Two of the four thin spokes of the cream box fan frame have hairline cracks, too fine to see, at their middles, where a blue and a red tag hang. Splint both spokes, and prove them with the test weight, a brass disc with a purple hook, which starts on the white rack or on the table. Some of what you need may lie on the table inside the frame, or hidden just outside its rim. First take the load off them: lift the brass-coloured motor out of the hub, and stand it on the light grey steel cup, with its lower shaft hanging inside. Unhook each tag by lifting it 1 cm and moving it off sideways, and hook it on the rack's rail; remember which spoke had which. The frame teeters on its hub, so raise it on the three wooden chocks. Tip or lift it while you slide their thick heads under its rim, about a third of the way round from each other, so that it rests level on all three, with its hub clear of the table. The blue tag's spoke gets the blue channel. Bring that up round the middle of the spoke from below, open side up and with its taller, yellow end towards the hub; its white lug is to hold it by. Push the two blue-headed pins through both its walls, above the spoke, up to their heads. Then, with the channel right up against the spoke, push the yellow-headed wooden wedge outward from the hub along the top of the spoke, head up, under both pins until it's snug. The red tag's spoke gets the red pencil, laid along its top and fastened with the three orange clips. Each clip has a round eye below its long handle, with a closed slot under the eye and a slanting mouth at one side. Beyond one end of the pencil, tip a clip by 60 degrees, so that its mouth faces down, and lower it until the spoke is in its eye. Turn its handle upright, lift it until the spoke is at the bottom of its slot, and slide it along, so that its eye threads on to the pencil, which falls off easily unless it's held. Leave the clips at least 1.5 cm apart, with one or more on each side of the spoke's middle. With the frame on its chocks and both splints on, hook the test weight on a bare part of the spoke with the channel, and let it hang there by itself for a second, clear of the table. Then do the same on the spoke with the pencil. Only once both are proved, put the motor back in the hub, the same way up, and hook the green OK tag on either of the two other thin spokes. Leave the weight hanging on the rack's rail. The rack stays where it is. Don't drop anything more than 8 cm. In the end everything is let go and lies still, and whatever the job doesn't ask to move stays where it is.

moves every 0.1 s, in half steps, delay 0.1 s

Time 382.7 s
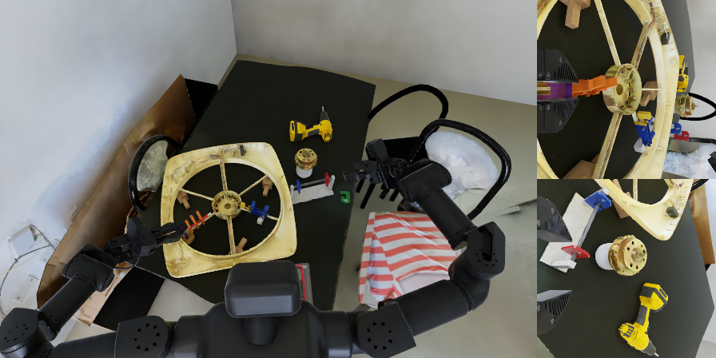C555 R570747434454570554576500565059e616687316 L411769384566550557565501424018e357702272

L508504490
L509504488
L509504488
L509504488
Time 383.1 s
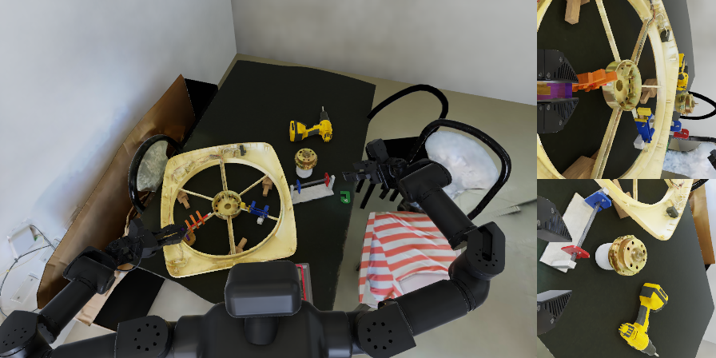C555 R570747434454570554576500565059e616687316 L412769382566550557565501424018e357702271

L511504488
L510504490
L510504492
L512504493
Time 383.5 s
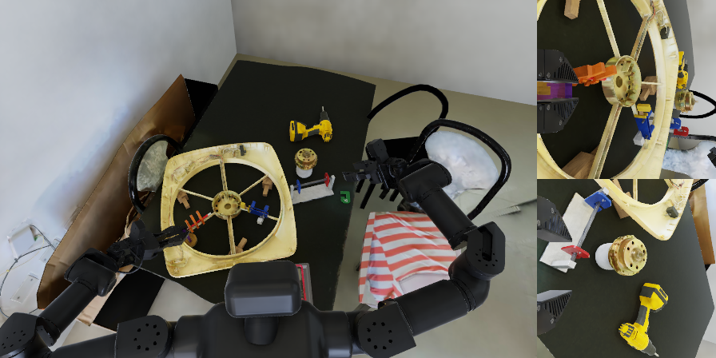C555 R570747434454570554576500565059e616687316 L414769381566550557565501424018e357702270

L512504493
L512504495
L514504497
L512504495
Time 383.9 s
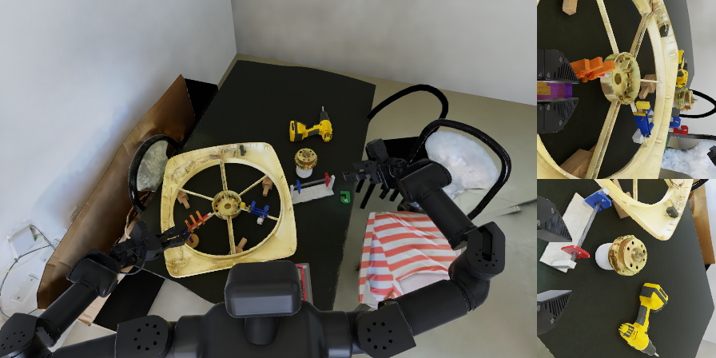C555 R570747434454570554576500565059e616687316 L416769380565550557565501424018e357702269

L514504495
L514504497
L512504497
L514504497
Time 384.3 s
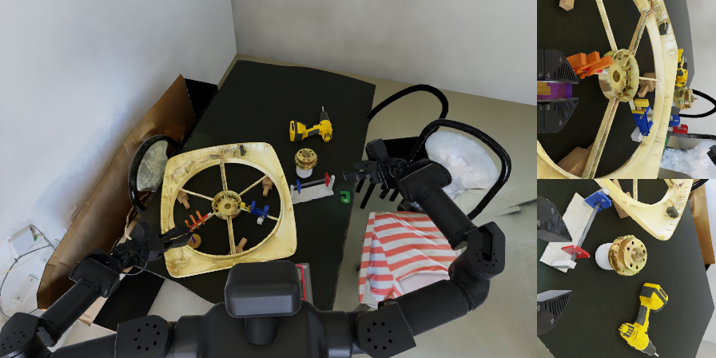C555 R570747434454570554576500565059e616687316 L418769380565550557565501424018e357702269

L516506497
L516504497
L516506497
L516504497
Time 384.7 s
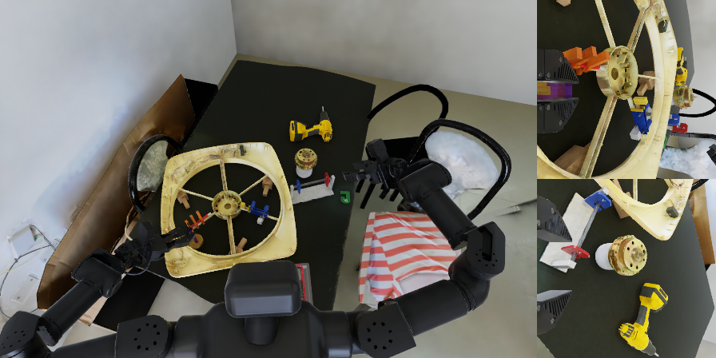C555 R570747434454570554576500565059e616687316 L421769380565550557565501424018e357702270

L514504497
L508504496
L506506496
L504506496
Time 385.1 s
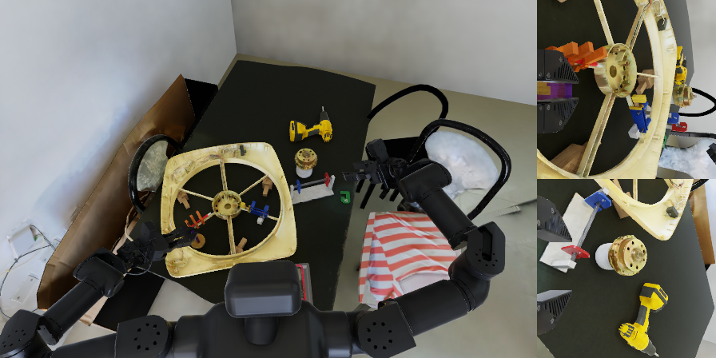C555 R570747434454570554576500565059e616687316 L422769380565550557565501424018e357702270

L504504498
L504504498
L502504498
L502504498
L502504498
L502504498
L502504498
L502504498
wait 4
L502488500
L502476500
L500452500
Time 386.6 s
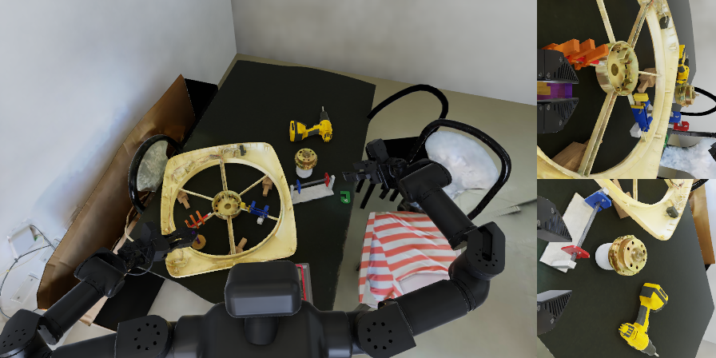C555 R570747434454570554576500565059e616687316 L423768379565551556565500424018e357701269

L500438502
L500430504
L500430502
L516426509
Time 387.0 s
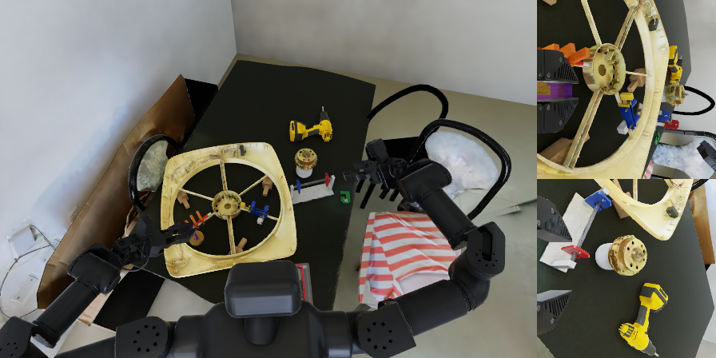C555 R570747434454570554576500565059e616687316 L423756379565551556565500424018e357701266

L533418515502504500490
L555412522504508500490
L565412529504508500490
L569436529504506500490
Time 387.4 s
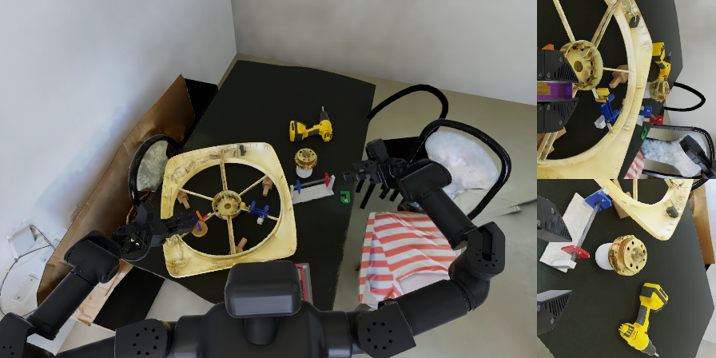C555 R570747434454570554576500565059e616687316 L430742382567551554563499422018e357700269

L565458527504506502490
L561472523500506502490
L537480516
L535488518502502500490
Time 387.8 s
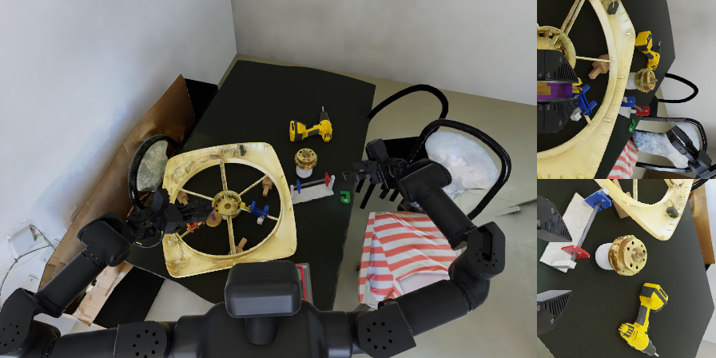C555 R570747434454570554576500565059e616687316 L444734387569550552560500420018e356698281

L551492526500502500490
L569488525500506500490
L537492516
L535496518502504500490
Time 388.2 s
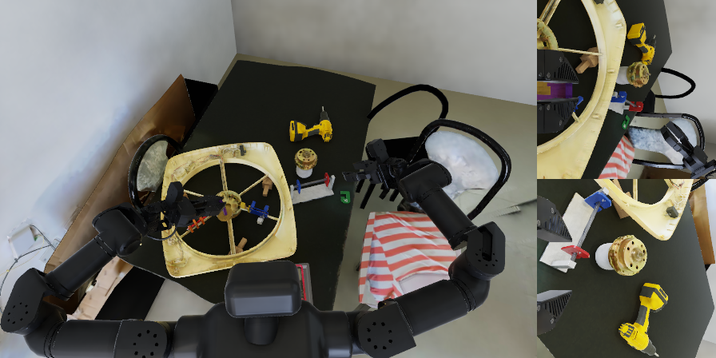C555 R570747434454570554576500565059e616687316 L455733392571550550558501418018e358696293

L551496526
L569498527500506500490
L539500516e512508543
L537500518e514512541
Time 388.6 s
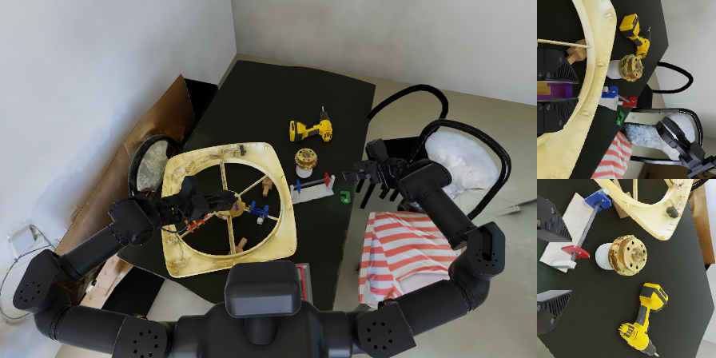C555 R570747434454570554576500565059e616687316 L465732396572550548555501416018e361695304

L551500526500502500490
L569496527500506498490
L537498518
L537496520500502500490
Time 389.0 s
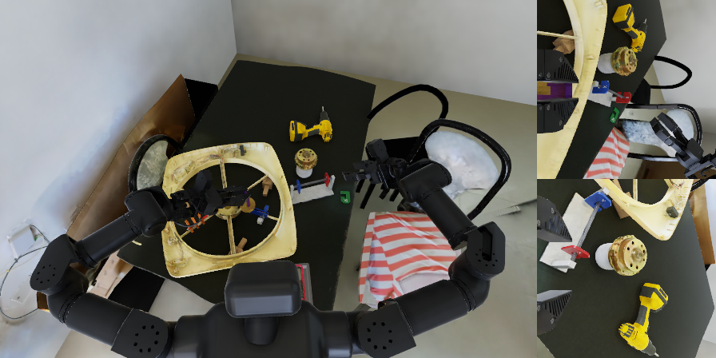C555 R570747434454570554576500565059e616687316 L476732400573550546553501415018e366696314

L553496526500504500490
L569496527
L537496520
L537496520502504500490
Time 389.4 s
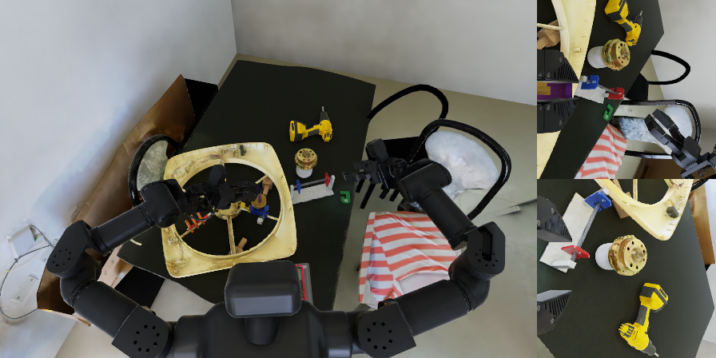C555 R570747434454570554576500565059e616687316 L485732404574550545551501414018e371696323

L551496528
L569496527500506500490e550514556
L537496518e531514531
L537494522
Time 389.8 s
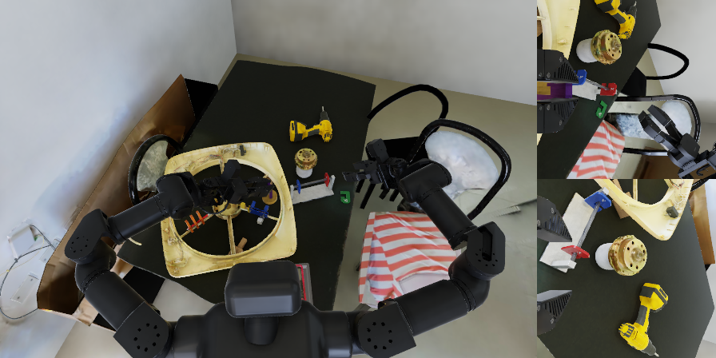C555 R570747434454570554576500565059e616687316 L496732408575550542548501413018e378697331

L551496528500502500490
L569496527
L537498520
L535500522502502500490
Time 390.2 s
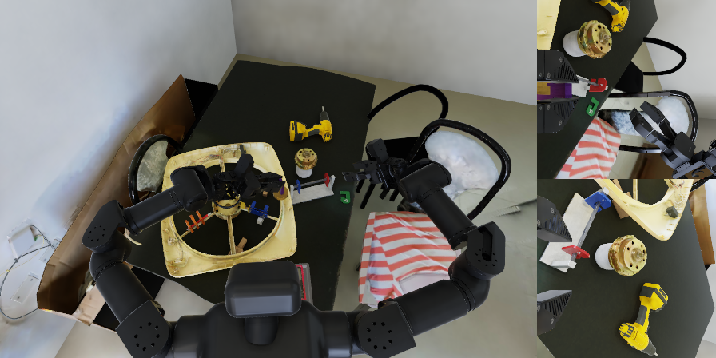C555 R570747434454570554576500565059e616687316 L507732413576550541547501412018e388697339

L551502526500504500490
L569502527500506500490
L539500518
L535504522500502500490e537516518
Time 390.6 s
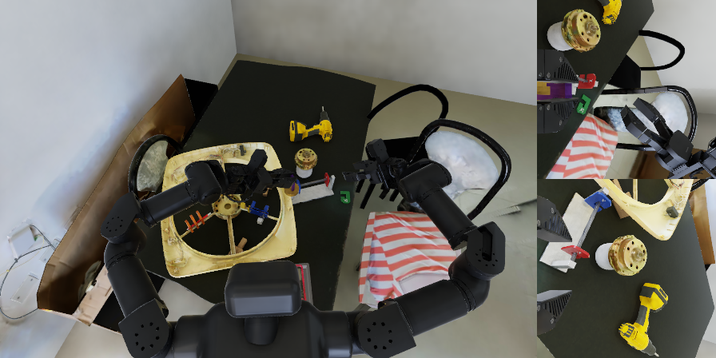C555 R570747434454570554576500565059e616687316 L517733417578550539544501410018e398698345

L549510528e553520524
L567512527500504498490
L561522527500506498490
L553534530
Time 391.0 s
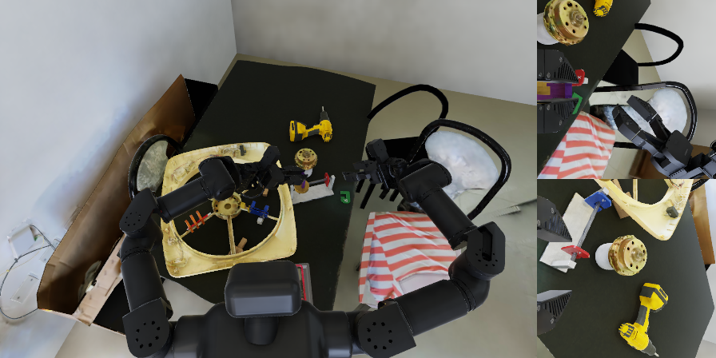C555 R570747434454570554576500565059e616687316 L529735422579549536541501409018e409701349

L551542528500502500490
L543552522
L531558517500502500490
L516546511
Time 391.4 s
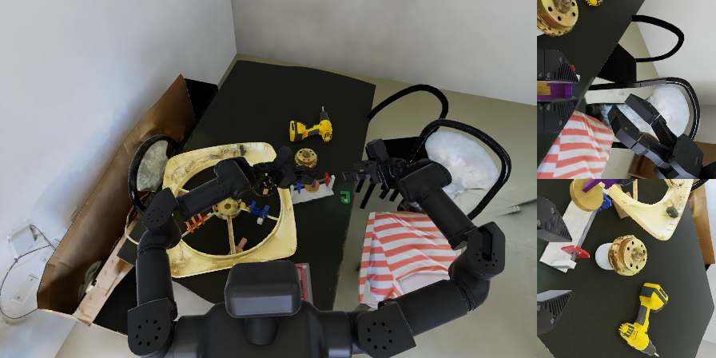C555 R570747434454570554576500565059e616687316 L538744426580549535539502408018e418704352

L506540506
L500536504
L498540500
L500524500
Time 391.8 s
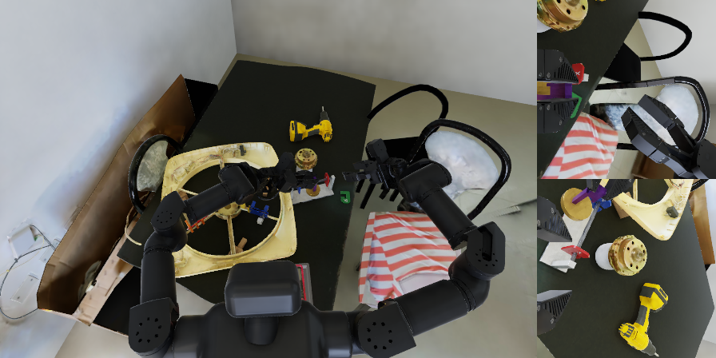C555 R570747434454570554576500565059e616687316 L539754427580549535539501408018e422709351

L502516500
L500516500
L498518500
L500516502
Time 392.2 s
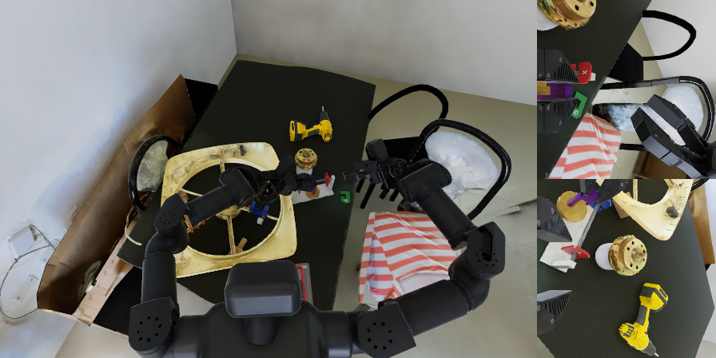C555 R570747434454570554576500565059e616687316 L539757427580549535539501408018e423712351

L502514502e506518496
L500514500
L500512500
L500506500
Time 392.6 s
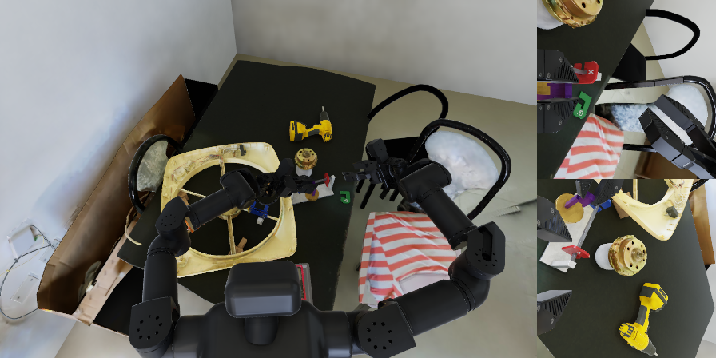C555 R570747434454570554576500565059e616687316 L539760427580550535539501408018e423714351

hold
hold
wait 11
L500500504
L500500506
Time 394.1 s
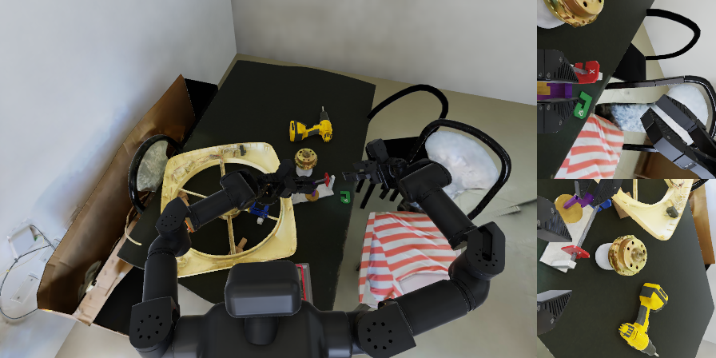C555 R570747434454570554576500565059e616687316 L539761427580549534539501408018e424714350

L499500512
L499500514498500502490
L499502512
L497502512
